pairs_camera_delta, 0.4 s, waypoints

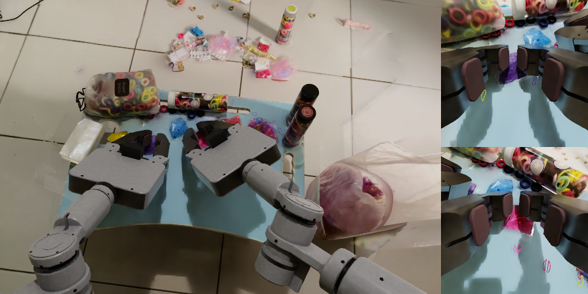R -63 -40 944, -42 -30 86, 84 -48 24, 23. L -166 -22 931, 15 -38 91, 96 27 -5, 24. Base. Camera 884, 5 -37 -93

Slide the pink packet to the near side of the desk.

R: position x=-15 y=+18 z=-8 rotation rx=+0.3 ry=+0.3 rz=+0.0 grip=-1 | L: position x=-9 y=+27 z=-12 grip=-1 | base forward=+0 left=+0 turn_left=+0.0
